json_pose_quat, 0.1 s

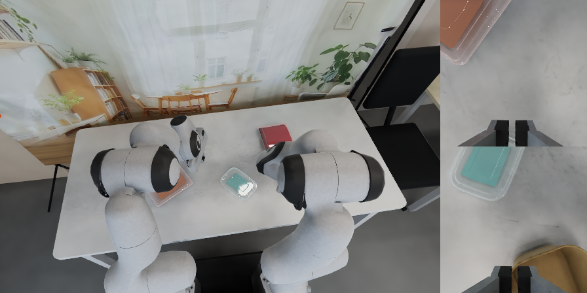R 382 -292 105, 7 10 -99, 90 -45 2, 5. L 520 63 103, -9 -26 -96, 95 -32 0, 5. Camera -131 20 1182, 55 -4 -83, -10 -99 -2
{"right": {"position": [0.382, -0.292, 0.105], "rotation": [0.024, -0.848, -0.526, -0.058], "gripper": 0.005}, "left": {"position": [0.520, 0.063, 0.103], "rotation": [0.078, 0.803, 0.580, -0.112], "gripper": 0.005}}

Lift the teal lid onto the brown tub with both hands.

{"right": {"position": [0.366, -0.257, 0.095], "rotation": [0.019, -0.875, -0.478, -0.079], "gripper": 0.008}, "left": {"position": [0.522, 0.035, 0.087], "rotation": [0.070, 0.848, 0.512, -0.115], "gripper": 0.007}}
